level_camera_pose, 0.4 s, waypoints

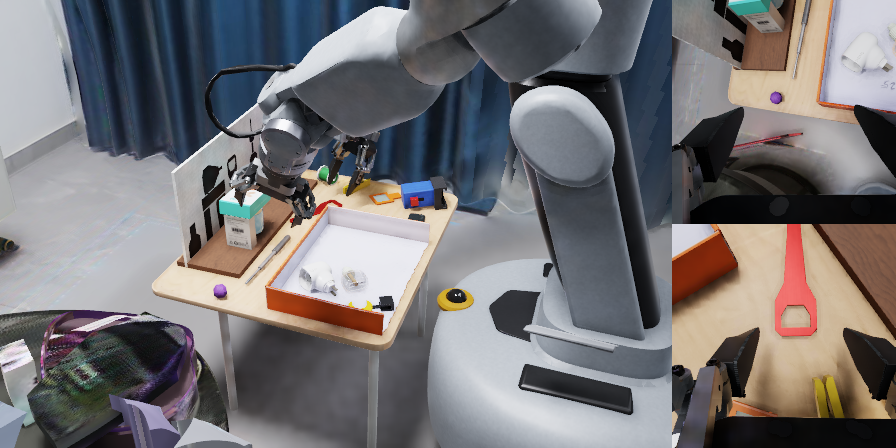R 0 716 1351, -41 86 -30, -60 0 80, 66. L -112 545 939, -23 81 53, 92 36 -16, 85. Camera 756, -1 51 86, 100 1 0
R500679588459586470440500580066 L472636485477581553592536484085

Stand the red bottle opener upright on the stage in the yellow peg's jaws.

R499680587460586469438500579067 L473636483478582553592536484085
